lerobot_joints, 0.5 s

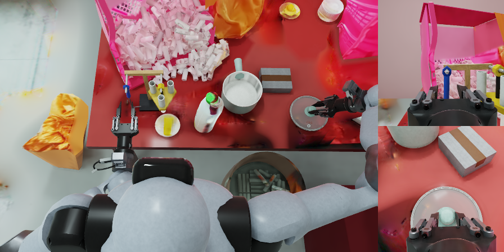R joints -1 22 -48 45 34 5 -74, 486 -555 43, 26 43 -87, 86 -51 0, 33. L joints 81 -48 7 -127 -17 -5 -54, 429 179 198, 100 3 -1, 3 -100 0, 39. Camera -39 -33 1208, 36 -1 -93, 0 -100 1
{"right_j1.pos": -0.5, "right_j2.pos": 22.3, "right_j3.pos": -48.4, "right_j4.pos": 45.1, "right_j5.pos": 33.8, "right_j6.pos": 4.9, "right_j7.pos": -73.8, "right_grip.pos": 37, "left_j1.pos": 81.2, "left_j2.pos": -47.9, "left_j3.pos": 7.0, "left_j4.pos": -127.4, "left_j5.pos": -17.3, "left_j6.pos": -5.0, "left_j7.pos": -54.3, "left_grip.pos": 43}

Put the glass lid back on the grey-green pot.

{"right_j1.pos": -0.5, "right_j2.pos": 22.3, "right_j3.pos": -48.5, "right_j4.pos": 45.1, "right_j5.pos": 33.8, "right_j6.pos": 4.9, "right_j7.pos": -73.8, "right_grip.pos": 0, "left_j1.pos": 83.3, "left_j2.pos": -48.2, "left_j3.pos": 6.1, "left_j4.pos": -128.0, "left_j5.pos": -16.3, "left_j6.pos": -5.3, "left_j7.pos": -53.8, "left_grip.pos": 44}
